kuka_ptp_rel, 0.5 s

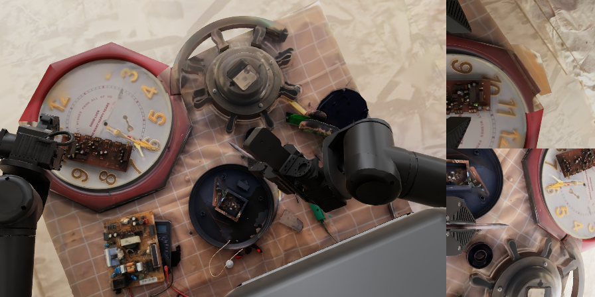R joints 6 -38 41 -125 -56 55 -39, 269 -85 119, 39 23 -89, 51 -86 0, 7. L joints -13 36 -23 -89 108 13 80, 453 344 125, 14 21 -97, 82 -57 0, 108. Camera 166 37 992, 17 -7 -98, -38 -92 0

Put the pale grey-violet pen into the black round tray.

R: PTP_REL {A1 -0.63, A2 1.15, A3 6.26, A4 -2.06, A5 5.43, A6 2.82, A7 2.25}
R: GRIP(0.0)
